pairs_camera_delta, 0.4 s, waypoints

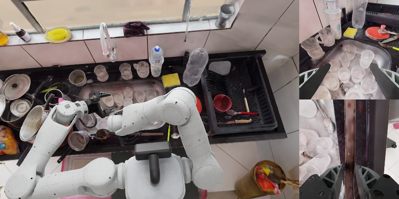R -139 196 1124, -4 34 94, 1 94 -34, 19. L -199 6 1068, 70 -22 68, 54 78 -30, 82. Camera 1182, -1 -35 -94

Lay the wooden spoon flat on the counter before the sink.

R: position x=-13 y=+24 z=+35 rotation rx=-0.8 ry=-1.8 rz=-3.5 grip=-19 | L: position x=+0 y=+0 z=+0 grip=-1
